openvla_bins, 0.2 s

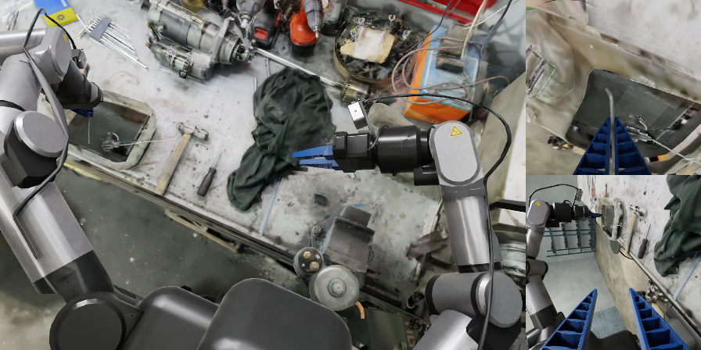R 80 -32 807, -92 4 39, 39 28 88, 41. L -445 -155 1000, -7 28 96, 99 -8 9, 4. Camera 996, 0 -27 -96

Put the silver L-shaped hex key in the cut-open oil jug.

128 128 128 128 128 128 105 128 130 136 128 128 128 0
